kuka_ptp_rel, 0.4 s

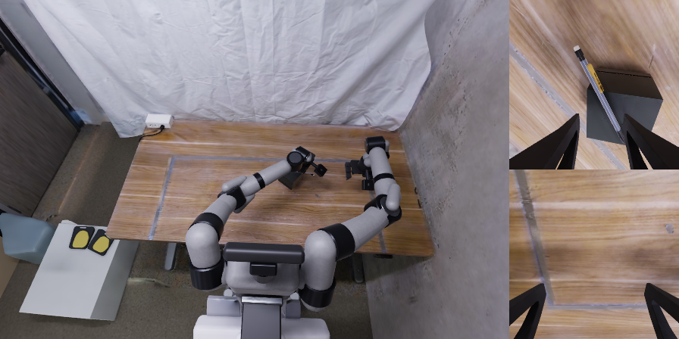R joints -58 49 -41 -63 -122 -86 14, 451 -412 171, -1 -1 -100, 2 100 -1, 89. L joints -47 -13 -52 -67 -55 22 -86, 521 -176 132, 16 -6 -99, -80 58 -16, 40. Camera -160 8 1196, 53 3 -85, 4 -100 -1

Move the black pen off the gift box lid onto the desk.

R: PTP_REL {A1 -0.67, A2 0.60, A3 -0.81, A4 -0.18, A5 2.25, A6 0.41, A7 -1.20}
L: PTP_REL {A1 -1.89, A2 0.07, A3 -1.40, A4 1.51, A5 2.91, A6 0.53, A7 1.14}
L: GRIP(40.5)
